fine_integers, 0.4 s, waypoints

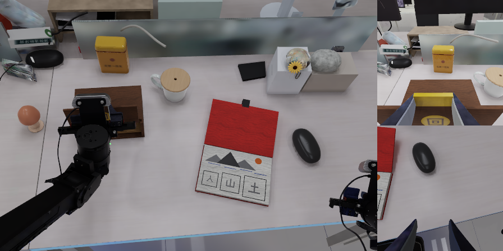R 233 -430 170, 63 -14 -77, -21 -98 0, 39. L 476 158 194, 98 6 -20, 6 -100 -1, 44. Camera 30 15 865, 49 -9 -86, -7 -100 7
23311,-43005,16992,28655,-3054,10445,3914,47574,15806,19422,-24000,-561,-19574,4397

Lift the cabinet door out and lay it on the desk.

23323,-43005,16979,28646,-3047,10435,4016,43408,19921,18100,-25880,-326,-17119,0
